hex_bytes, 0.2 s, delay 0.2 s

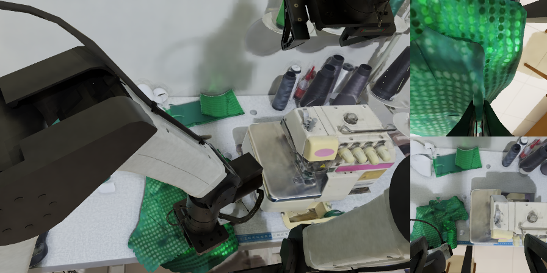R 193 227 400, -8 89 44, 98 -2 20, 98. L 36 583 219, -1 100 0, 49 0 -87, 9. Camera 640, 7 76 64, 100 -9 0

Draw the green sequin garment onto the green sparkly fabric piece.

8008008008008008000008008037F9800800800FFF
